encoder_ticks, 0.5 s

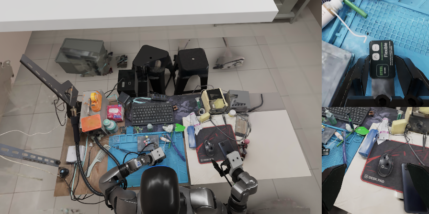R joints 14 -36 -69 -48 14 76 83, 161 -278 207, 74 32 -59, 36 -93 -5, 82. L joints -40 46 -57 -21 -41 49 -2, 218 3 13, 23 -59 -78, -93 -36 0, 34. Camera 34 -2 1045, 44 -2 -90, -7 -100 -2
2203,1640,1258,1499,2208,2911,2996,82,1590,2574,1404,1805,1578,2610,2021,34

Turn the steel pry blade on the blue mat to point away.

2203,1640,1258,1499,2208,2911,2996,82,1525,2625,1434,1710,1510,2705,1986,0
